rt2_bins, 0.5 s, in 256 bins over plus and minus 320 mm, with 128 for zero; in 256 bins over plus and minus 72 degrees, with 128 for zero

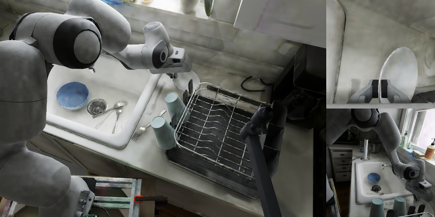R 549 -374 52, -7 -33 -94, -18 -92 34, 4. Camera -113 -349 848, 51 2 -86, 4 -100 0

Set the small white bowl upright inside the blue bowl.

0 116 154 179 134 123 155 255
